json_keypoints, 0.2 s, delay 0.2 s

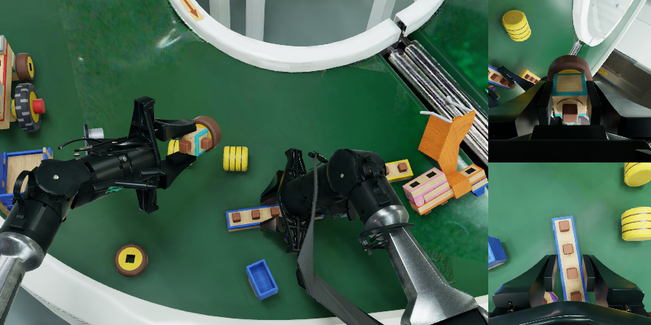R 394 62 25, -3 51 -86, 98 18 7, 34. L 418 182 192, 69 -55 -48, 62 9 78, 31. Camera 10 22 1019, 42 9 -90, 20 -98 0
{"right": {"points": [397.9, 1.0, 127.8, 367.9, 57.3, 22.8, 420.5, 67.0, 26.6]}, "left": {"points": [336.1, 248.2, 249.8, 434.2, 184.8, 212.3, 402.5, 180.0, 172.5]}}

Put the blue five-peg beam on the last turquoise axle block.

{"right": {"points": [393.1, -7.3, 153.3, 385.5, 57.8, 52.2, 405.0, 61.0, 54.8]}, "left": {"points": [336.2, 248.2, 249.9, 424.6, 183.3, 200.2, 412.2, 181.4, 184.6]}}
